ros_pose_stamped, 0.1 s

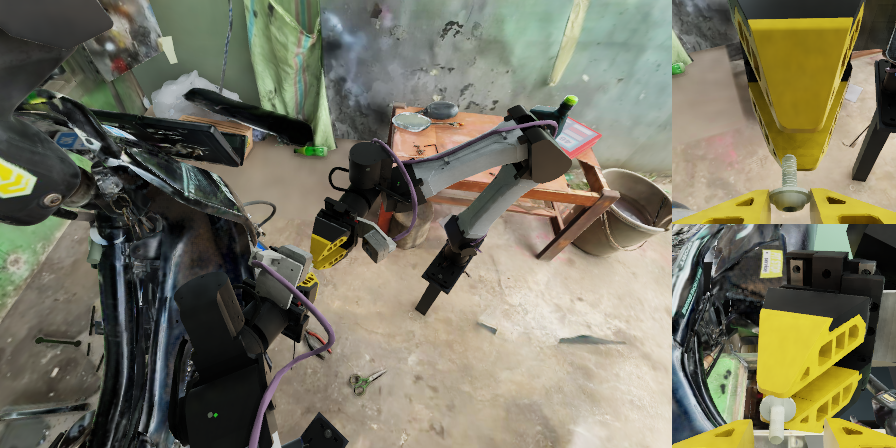R 160 54 695, -18 98 -1, 1 1 100, 26. L 157 93 692, 19 -90 -39, -98 -21 1, 14. Camera -28 231 1151, 38 -45 -81, -76 -64 0
right_pose: {position: {x: 0.1605, y: 0.0541, z: 0.6949}, orientation: {x: 0.061, y: -0.709, z: -0.699, w: 0.069}}
right_gripper: {position: 0.0261}
left_pose: {position: {x: 0.1567, y: 0.0930, z: 0.6919}, orientation: {x: 0.651, y: -0.523, z: 0.426, w: 0.348}}
left_gripper: {position: 0.0144}

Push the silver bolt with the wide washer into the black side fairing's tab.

right_pose: {position: {x: 0.1605, y: 0.0541, z: 0.6948}, orientation: {x: 0.061, y: -0.709, z: -0.699, w: 0.069}}
right_gripper: {position: 0.0264}
left_pose: {position: {x: 0.1506, y: 0.0981, z: 0.6950}, orientation: {x: 0.643, y: -0.528, z: 0.422, w: 0.359}}
left_gripper: {position: 0.0000}
